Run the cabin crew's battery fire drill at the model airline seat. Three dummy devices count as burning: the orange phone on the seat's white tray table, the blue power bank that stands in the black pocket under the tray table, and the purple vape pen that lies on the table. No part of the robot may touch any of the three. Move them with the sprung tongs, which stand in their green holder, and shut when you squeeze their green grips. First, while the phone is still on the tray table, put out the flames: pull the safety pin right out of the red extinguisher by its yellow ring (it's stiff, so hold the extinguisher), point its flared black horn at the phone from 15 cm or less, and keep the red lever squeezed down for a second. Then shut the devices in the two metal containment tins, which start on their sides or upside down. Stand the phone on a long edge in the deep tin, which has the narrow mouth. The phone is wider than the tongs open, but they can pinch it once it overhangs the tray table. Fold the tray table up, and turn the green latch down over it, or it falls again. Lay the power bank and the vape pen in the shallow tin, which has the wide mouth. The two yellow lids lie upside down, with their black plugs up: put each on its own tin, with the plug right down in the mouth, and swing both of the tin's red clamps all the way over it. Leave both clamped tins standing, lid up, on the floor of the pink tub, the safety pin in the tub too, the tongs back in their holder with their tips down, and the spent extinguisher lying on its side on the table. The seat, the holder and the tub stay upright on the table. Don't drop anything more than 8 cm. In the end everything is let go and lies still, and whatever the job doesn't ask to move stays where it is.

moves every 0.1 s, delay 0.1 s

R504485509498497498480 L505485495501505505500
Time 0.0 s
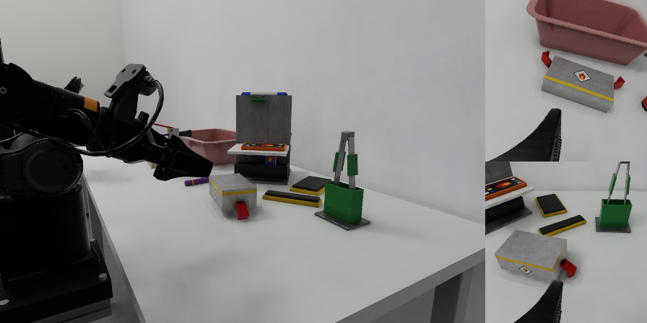C513 R481526362575540553556505418100 L405528482579541545558475422100

R509470517497493495480 L509470490502511511500
R516453538495486491491 L521450482504521519500
R521442556495480487500 L531439474504530524500
R520448572494476486500 L541439468505537525500
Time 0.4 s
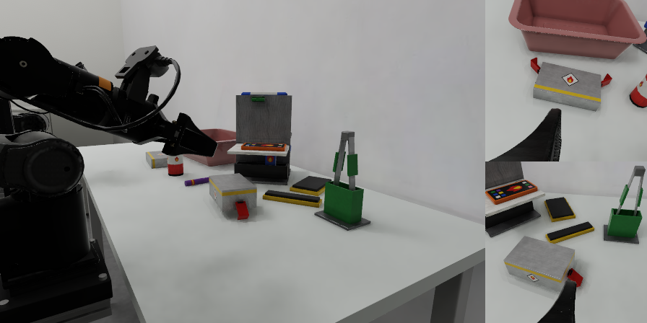C513 R484519368570542558563500423081 L408517479578552535549485414100

R518456581495474486500 L547443464505540525500
R510473587496473489500 L547456463504540521500
R504484591497472491500 L545465463503538517500
R495498591499472494500 L534478470502530512500
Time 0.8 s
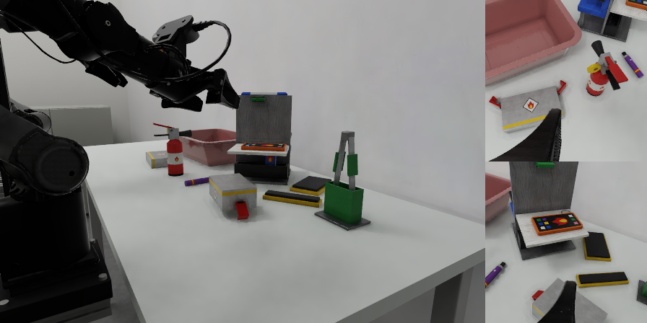C513 R490508393557539573581487444081 L423497468571570507510500400100

R488507591499471496500 L525485476501523508500
R479518586500471498500 L513493485500513504500
R473525582501472500500 L506497491499507502500
R465533575501472502500 L502500495499503501500
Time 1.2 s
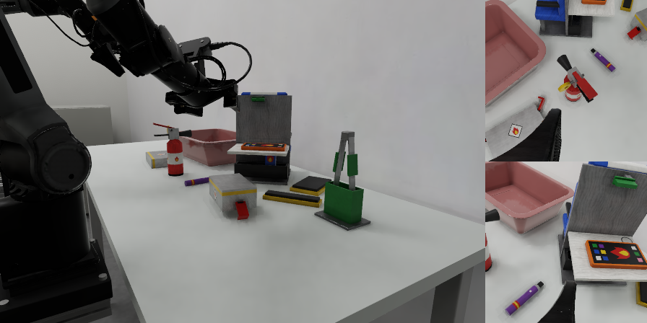C513 R487513421533542585595484472081 L430493462565576493487502401100

R460539570501472503500 L502499496
R454545561501473505500 L502499497
R449548554501473506500 L502499497
R450547542501476507500 L501500497
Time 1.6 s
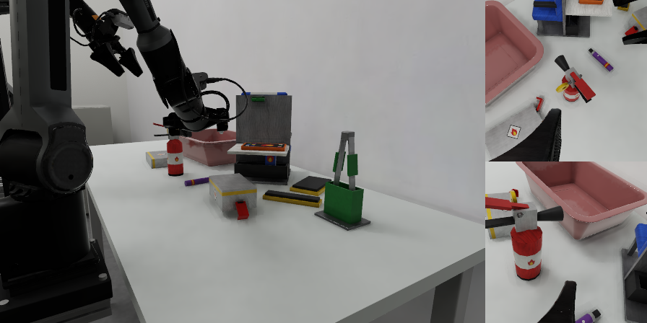C513 R475529443504544590599489501081 L430492462564576492486501401100

R452544533501478507500 L501500497
R462533522502483506500
R470523515502487505500
R482510509502493503500
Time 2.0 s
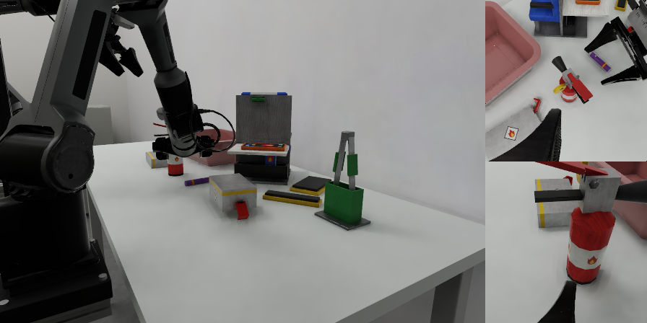C513 R461544452481544588597497522081 L430492461564576491485501401100

R490502506502496501500
R495498504502497500500
R497497504502498500500
R497498503
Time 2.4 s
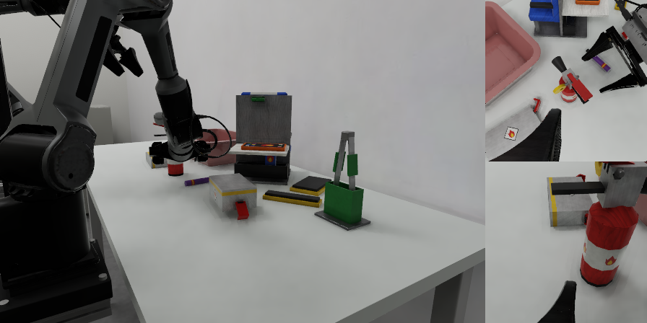C513 R458546454478543587597498526081 L430492461564576491485501401100

R497498503
R497499502
R498499502
hold
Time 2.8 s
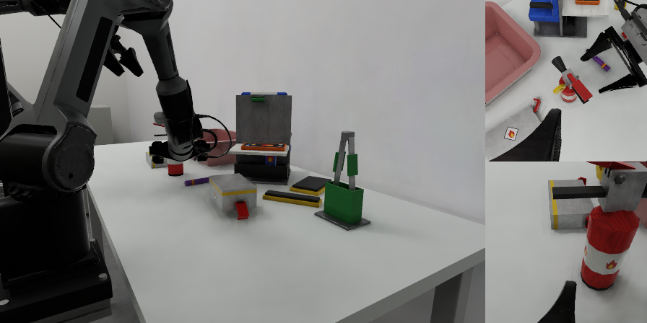C513 R458546454477542588596498526081 L430492461564576491485501401100

hold
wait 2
R497504511
R493508521
R491512528
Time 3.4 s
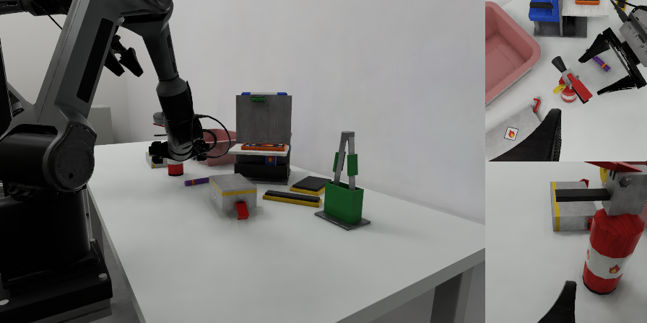C513 R457546456475542588596498528081 L430492461564576491485501401100

R493515530
R496514527
R498513523499502500500
R501509514
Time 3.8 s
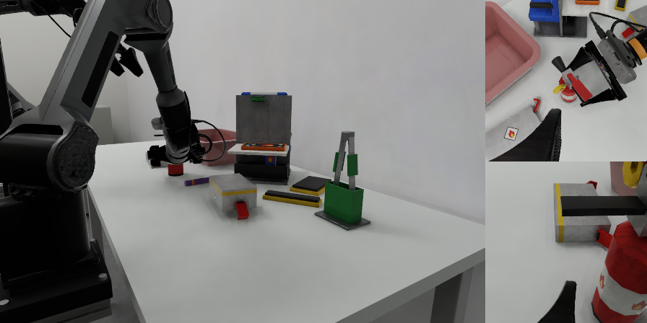C513 R453550466474541587595497530081 L430492461564576491485501401100

R503505506
R504503501
R504501501
R504501501
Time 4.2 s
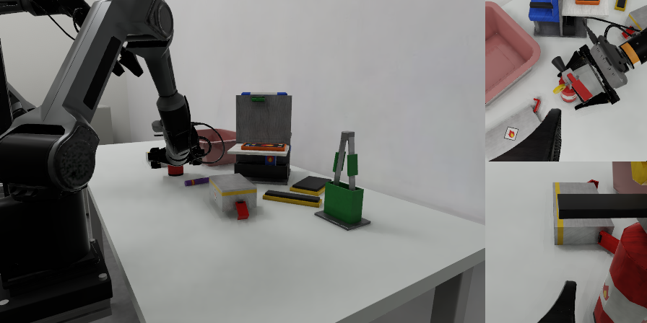C513 R452552468474541587595497530081 L430492461564576491485501401100

R504502500
R503501500
R502501500
hold
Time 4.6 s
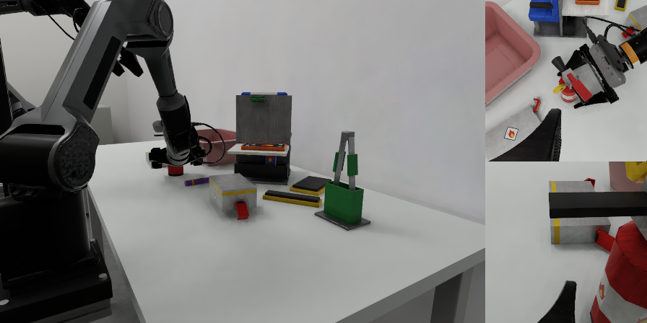C513 R453552468475542587596497528081 L430492461564576491485501401100

hold
hold
hold
R500500500500500500460 L504503498504507499460
R500500500500500500460 L508506496508513498460
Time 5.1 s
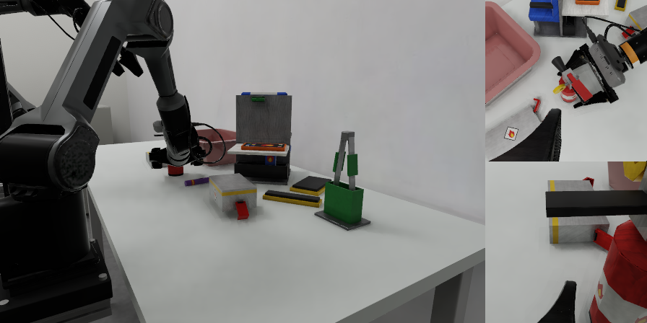C513 R453552468476542587596498528073 L430492461564576490484501401092

R500500500500500500460 L516511492516524496460
R500500500500500500460 L521515489521532495469
R501500500500500500460 L522516488522533494483
R501500500500500500460 L521516489521531494495
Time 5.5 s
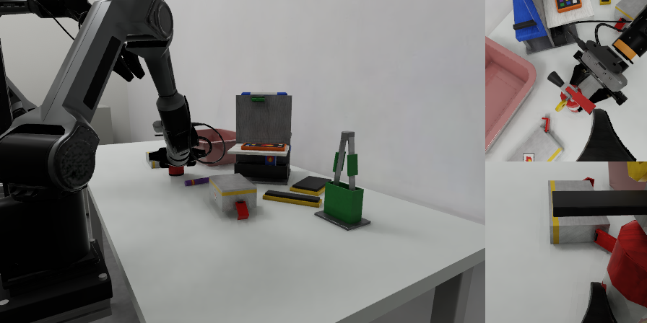C513 R453552469475542587596498528043 L434495459563576487463515408040

R501485499501499499460 L516513491516523496500
R501470498502497498490 L512509493512517496500
R503453486508487490490 L506506496506510498500
R505437477515477483490 L503503498502505499500
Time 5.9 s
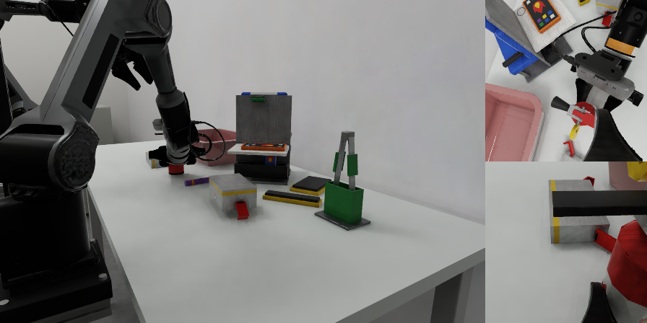C513 R453550468475543586595497530043 L440500456562576483438535430036

R507436472518473479490 L501503499
R504441472518472480490 L500502501
R499455477514477484490 L500502501
R498465482511482488490 L500502501
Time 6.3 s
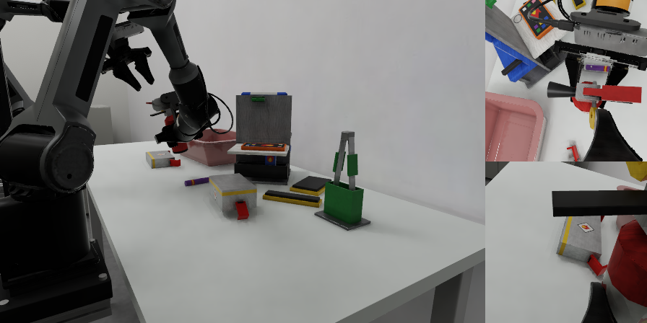C513 R457533460460537584582473551043 L441500456562576481435536433036

R498475490508489493490 L500502501
R498481496506494497490 L500502501
R499484499504497499490 L500502501
R499485500504498499490
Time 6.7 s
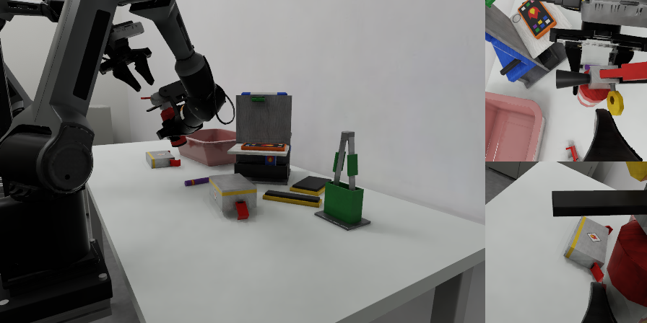C513 R457529457453536581573465558043 L441500456562576481435535432036

R499486500504498499490
R500486500504499499490
R500488500503499500490
R500492500
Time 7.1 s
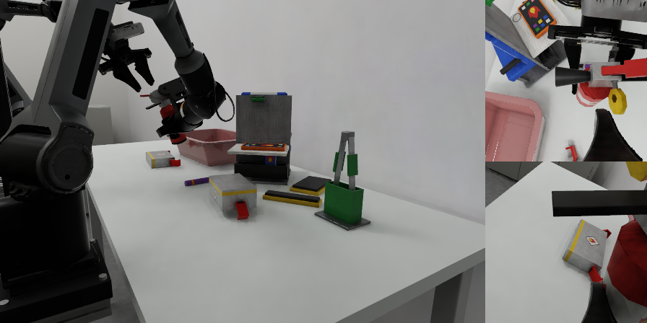C513 R457527457453535581572463558043 L441501456562576481436535432036

R500496500
hold
hold
hold
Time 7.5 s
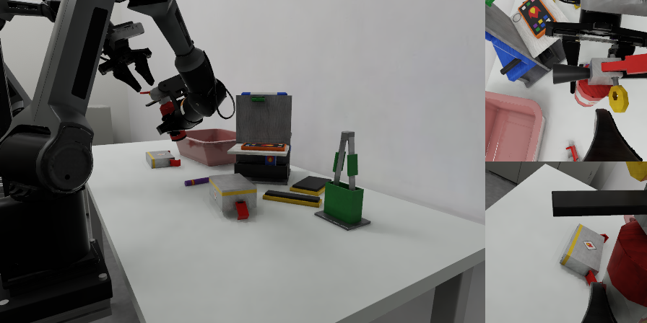C513 R457525457452534581572462558043 L441501456562576481436535432036

L505505500
L511511500
L515515498
L516517497
L514515495
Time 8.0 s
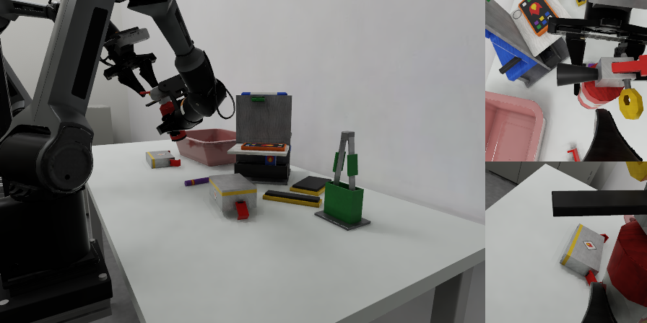C513 R457525457452534581572462558043 L444504456562577482436535431036

L512513494
L507507495
L503502496
L501500496
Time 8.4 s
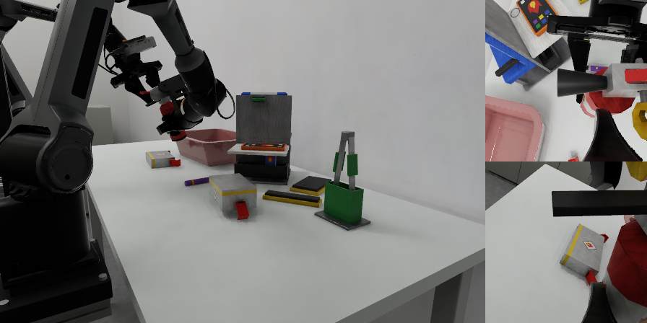C513 R457525457452534581572462558043 L447508456562577482436535431036

L500499496
L500499496
L500500497
L500500498
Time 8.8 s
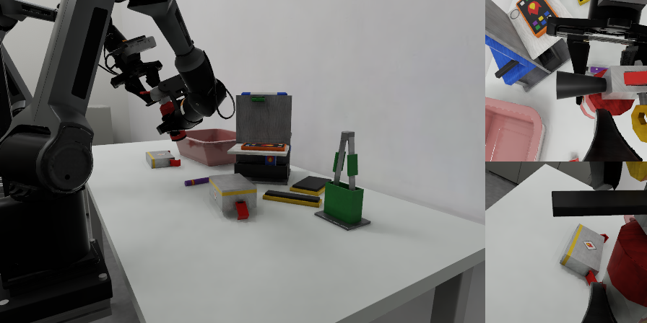C513 R457525457452534581572462558043 L448508455562576482436535432036

hold
hold
L500500499500500499465
L500499499500500499465
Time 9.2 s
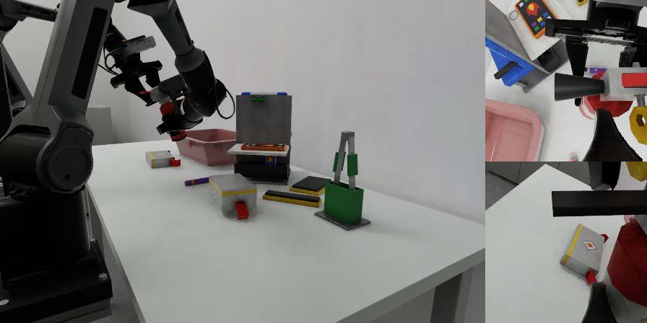C513 R457525457452534581572462558043 L448509455562576481436535432028

L500500500500500499481
hold
hold
hold
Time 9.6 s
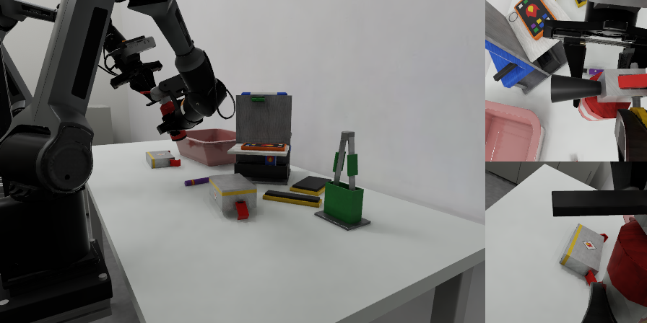C513 R457525457452534581572463558043 L448509454562576481436536432005

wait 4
L495499504
L490499508
L485499513
L481500518
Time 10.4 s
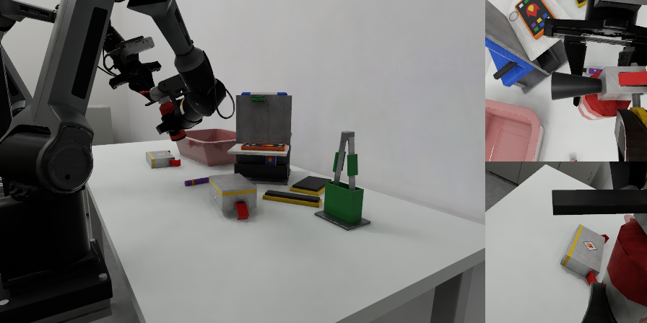C513 R456525457452534581572463558043 L446509455563575480436535432005

R503501500 L480500521
R503501500 L480499519
L486499510
L492499503
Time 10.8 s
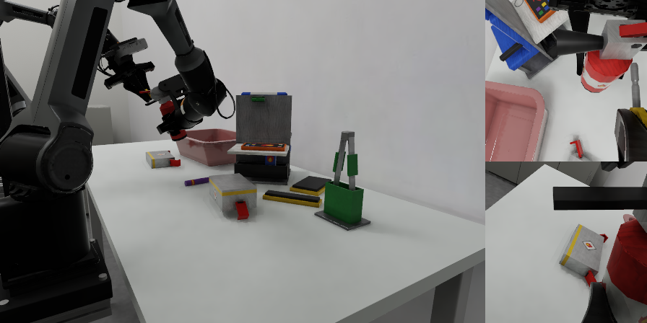C513 R457525457452534581572463558043 L441509463563575482437537431005

L496500499
L497500498
L497500498
L497500498
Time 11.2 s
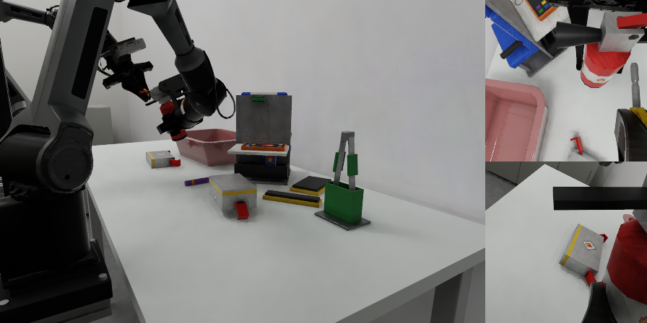C513 R457525457452534581572463558043 L440508463563575482437537432005

L498500498
hold
hold
hold
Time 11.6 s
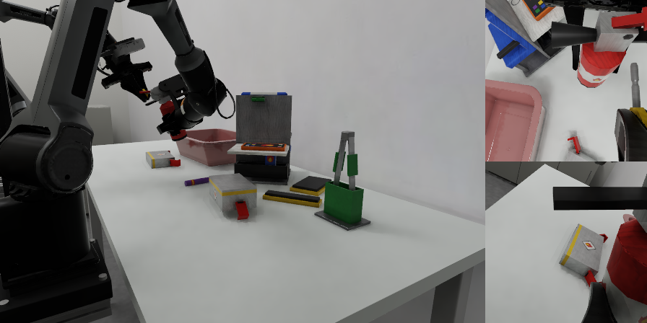C513 R457525457452534581572463558043 L439509463563576481436536432005

hold
R502503499498504505490 L505503513500495504497
R505505497495508510490 L510506525499489508497
R512509493491515519490 L524519540496480512497
R518512491487522526490 L535532550492473515497
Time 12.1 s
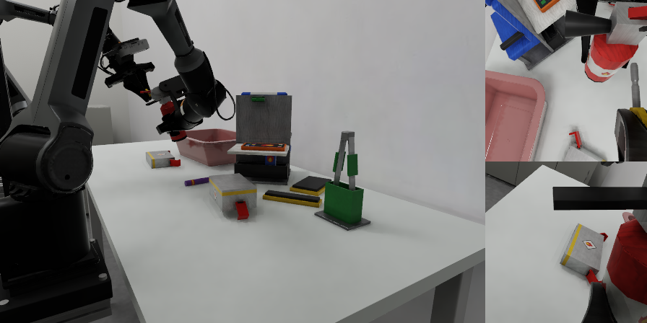C513 R457526456453533582576468556043 L441509467560578484439532427005

R524513488485527531490 L545539553489469515497
R526513487485529533490 L550541554487467513497
R527514484486529533490 L553541552487468512497
R527515482486529532490 L554541551488470511497
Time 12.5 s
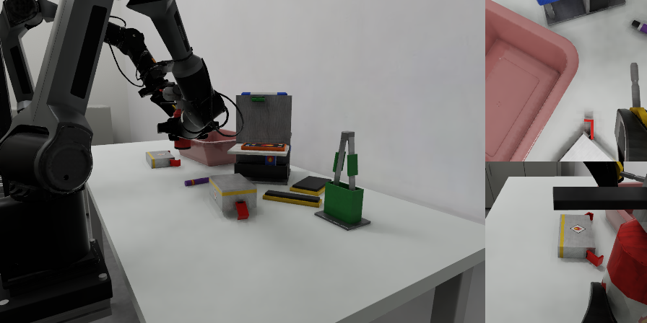C513 R463531452466534588594504535043 L454522482549587491463511408005

R524514482488526529490 L554542549492475510497
R520513483490524525490 L552544548495479509497
R515510486493518519490 L548547544499484508497
R511507489495513514490 L545549541501487508497
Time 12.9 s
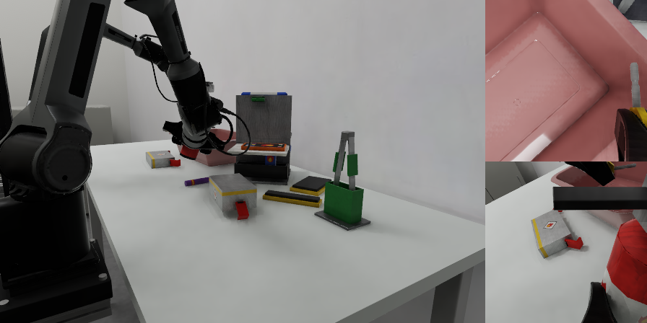C513 R468535447479537590594534508043 L471534495542591494487499401005

R507503493497508507490 L536548530502491506497
R504500496499505503490 L527546519502495504497
R502499498 L518537510502498502497
R501499498 L515528506
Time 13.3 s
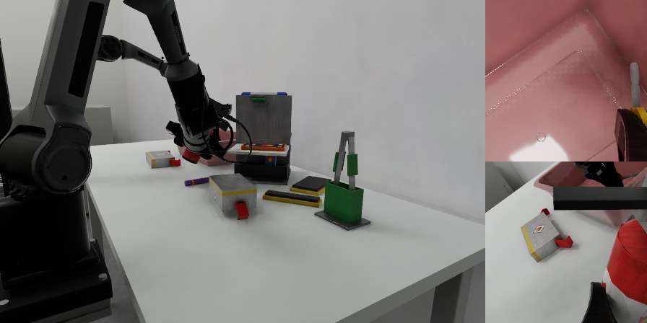C513 R471537445485539591589545495043 L483552506535594499500498400005

R500499498 L511515503
R500499498 L508506501
L506502501
L506501501
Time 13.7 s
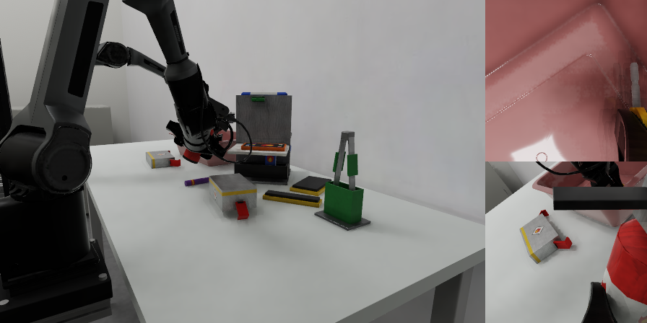C513 R471536445486539591589545495043 L485557507534594499501499400005

L506501501
L505501500
L504502500
L502501500
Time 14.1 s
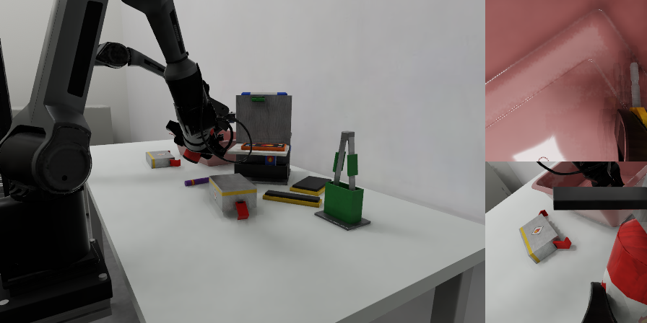C513 R471536445486539591589545494043 L486557507535594500500500400005

hold
hold
hold
L500500500500500500527
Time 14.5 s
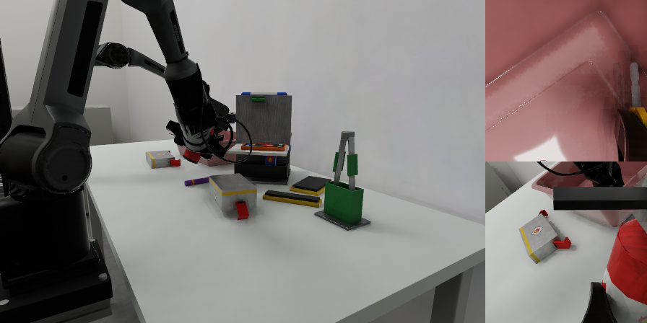C513 R471536445486539591589545494043 L486558507535594501500501400005

L500500500500500500527
L500500500500500500517
hold
hold
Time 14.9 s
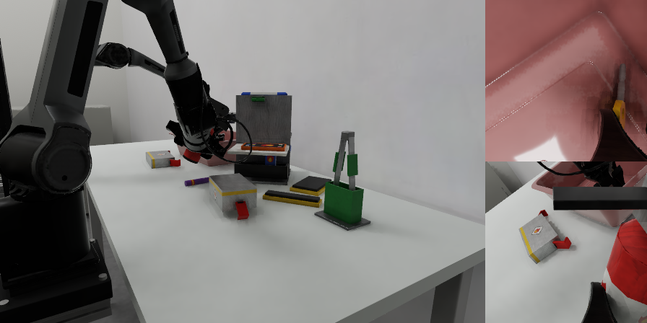C513 R471536445486539591589545494043 L487558507535594501500501400030

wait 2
L496487500
L491474500501500499500
L489459513513502496500
L489449526524504493500
L496446531534508488500
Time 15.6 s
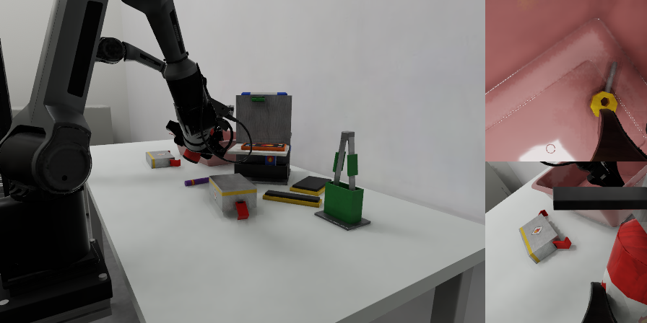C513 R471536445486539591589545494043 L485550509537592507499508400030

L504444528538512484500
L510441513538518482500
L513438500536522481500
L514438481532527480500
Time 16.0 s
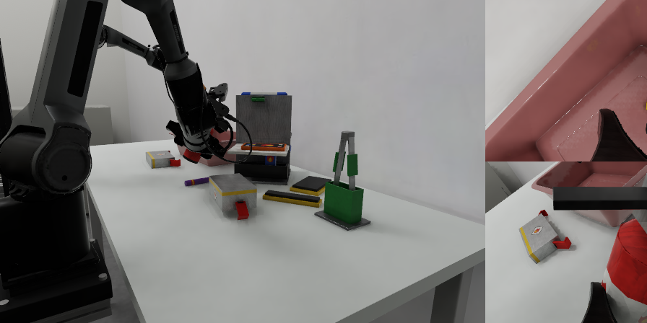C513 R471536445486539591589545494043 L487533518555576535489548413030

L513439466530531480500
L508446448526535482500
L503453435523537484500
L494464426519539488500
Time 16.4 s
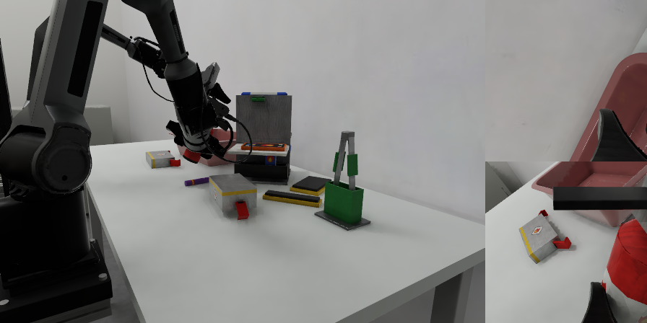C513 R471536445486539591589545494043 L492514508581549530476576439030

L487473421515539490500
L478484419512538494500
L472491420509536496500
L464499424507534498500
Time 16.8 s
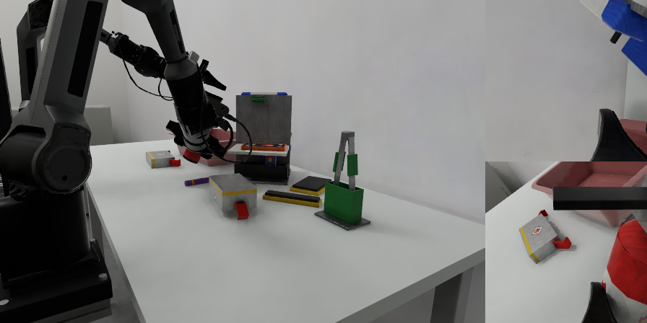C513 R471536445486539591589545494043 L488505483593537498465588468030

L459504427506533500500
L458507437504529502500
L459509446503526503500
L467508461502519503500
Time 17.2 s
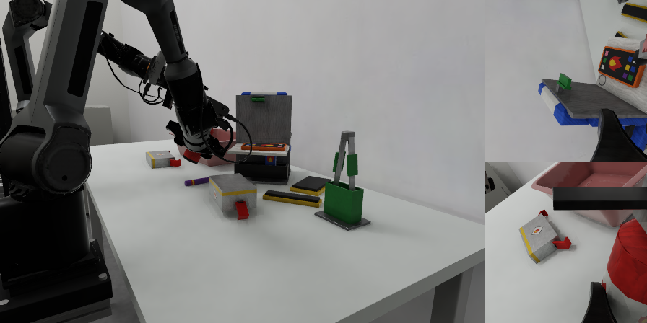C513 R471536445486539591589545494043 L477506459587538467457589489030

L474506473501513502500
L485503486500507502500
L492501494
L496501498
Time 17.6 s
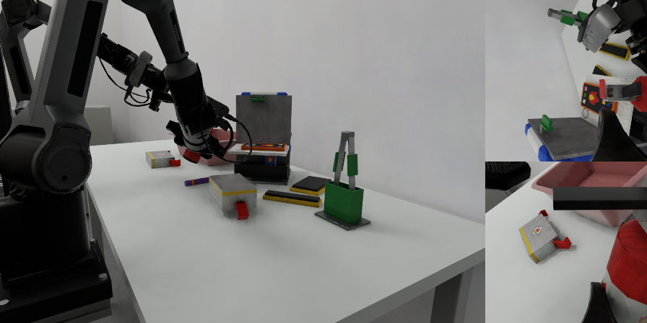C513 R471536445486539591589545494043 L469508450580540455453588497030

L497500499
L498499500
L498499500
hold
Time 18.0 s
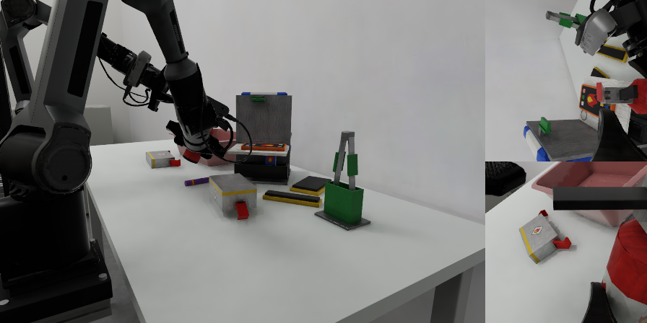C513 R471536445486539591589545494043 L469508450579541454453588497030

hold
hold
hold
hold
L507503496500500499525
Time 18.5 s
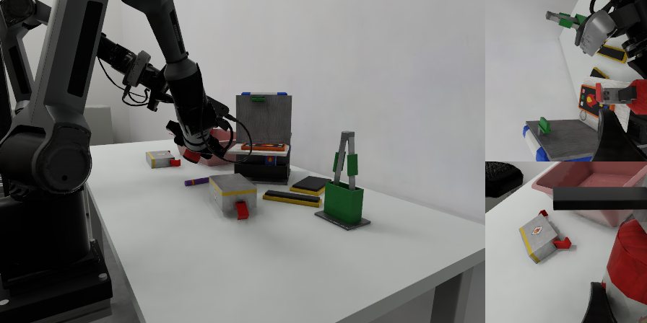C513 R471536445486539591589545494043 L469508450579541454453588497030

L515505491500500499525
L521509488501500499511
L526511489
L525510492
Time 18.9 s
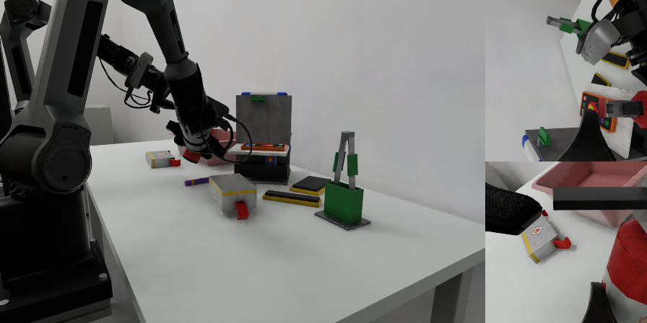C513 R471536445486539591589545494043 L472509446579540453453588497054

L523509494
L515506497
L510504500
L506502502
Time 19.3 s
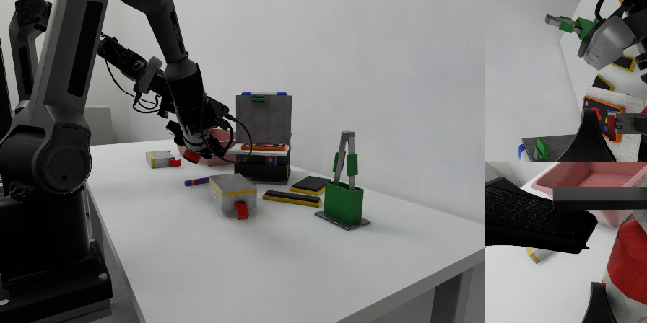C513 R471536445486539591589545494043 L477512443579540453453588497054

L505502502
L505502502
L505502502
L504502501
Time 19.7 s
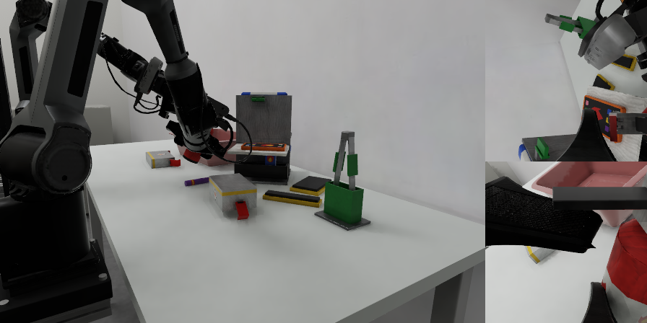C513 R471536445486539591589545494043 L477512444579540454454589497054

L502501501
hold
hold
L499503500500500499460
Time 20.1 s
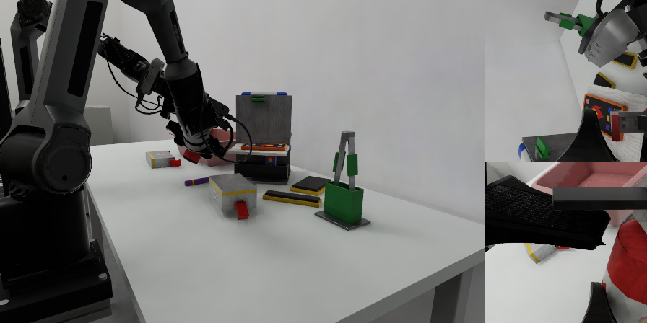C513 R471536445486539591589545494043 L478512444579540454454589498054

L498506500500500500460
L496508500500500500462
R499502499 L496505500499500500481
R498503499 L497502500499500499487
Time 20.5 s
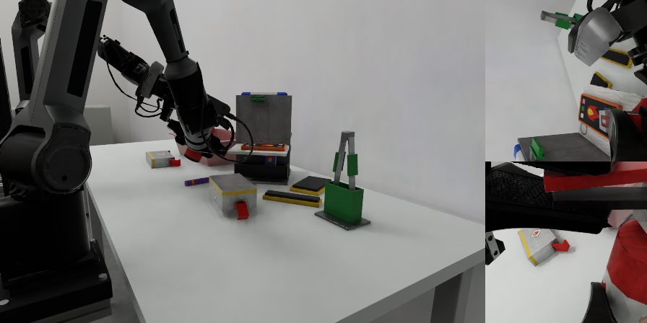C513 R472536445487539591589544494043 L478514444579541455454589498014

R498502500 L497502500499500500487
R498502500 L498502500499500500487
R498502500 L498502500
R498501500 L498501500
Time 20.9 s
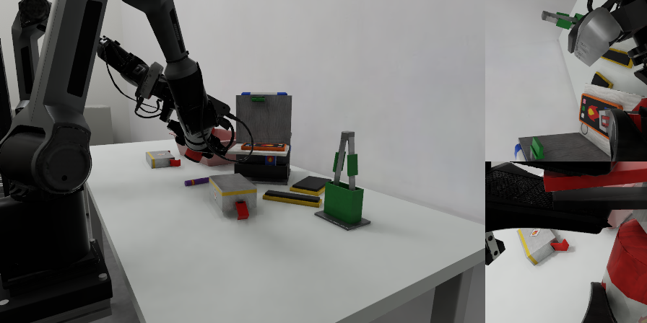C513 R472536445488539591590544494043 L478514444580540455454589498014

R498501500 L498501500
L498501500
hold
hold
